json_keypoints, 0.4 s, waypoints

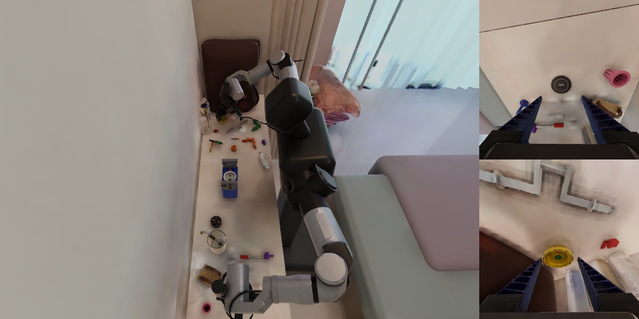R 352 -506 27, 22 -15 -96, 57 82 1, 75. L 237 503 58, 0 0 -100, 100 -6 0, 85. Camera 231 654 1118, 1 -61 -79, -100 -1 0
{"right": {"points": [325.7, -488.4, 142.3, 324.6, -544.8, 26.2, 379.4, -466.9, 26.9]}, "left": {"points": [237.2, 502.8, 178.2, 289.6, 500.0, 58.1, 184.4, 505.8, 58.3]}}

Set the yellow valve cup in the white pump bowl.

{"right": {"points": [325.5, -493.3, 141.8, 336.4, -532.8, 25.9, 367.2, -488.9, 26.2]}, "left": {"points": [237.0, 503.1, 178.1, 289.0, 500.2, 58.1, 184.8, 506.1, 58.2]}}
